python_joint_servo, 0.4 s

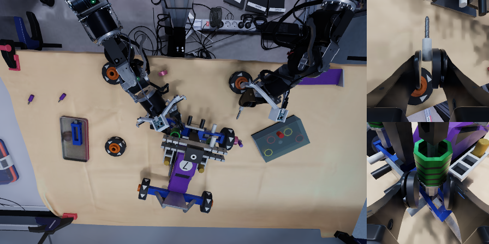R joints 1 13 -28 97 12 3 -16, 351 -20 110, 82 51 -27, 53 -85 1, 30. L joints 17 -45 3 114 -64 6 39, 265 184 93, 66 -44 -61, -18 -88 43, 11. Camera 120 12 679, 34 -2 -94, -2 100 -2
right.servo_j([0.016, 0.219, -0.482, 1.686, 0.209, 0.052, -0.281])
right.gripper.move(0.030)
left.servo_j([0.301, -0.777, 0.052, 1.997, -1.109, 0.100, 0.689])
left.gripper.move(0.011)

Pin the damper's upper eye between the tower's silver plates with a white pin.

right.servo_j([0.049, 0.214, -0.512, 1.721, 0.160, 0.031, -0.401])
right.gripper.move(0.000)
left.servo_j([0.158, -0.526, 0.127, 2.178, -1.322, 0.370, 0.775])
left.gripper.move(0.000)
